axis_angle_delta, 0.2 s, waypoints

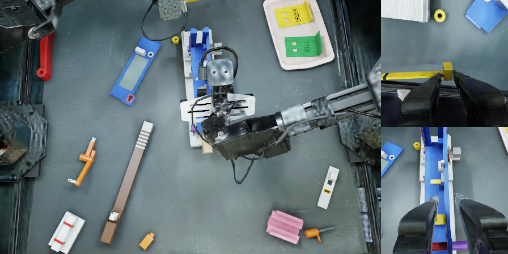R 78 -47 128, 75 4 -66, 4 -100 -1, 18. L 333 56 83, 1 0 -100, -20 98 0, 12. Camera -199 8 874, 24 0 -97, -4 -100 -1

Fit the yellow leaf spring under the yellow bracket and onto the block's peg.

right gripper: 1.8
left position: -1.6 0.9 4.6; rotation: -0.80 -0.47 0.38 3.7; gripper: 0.0
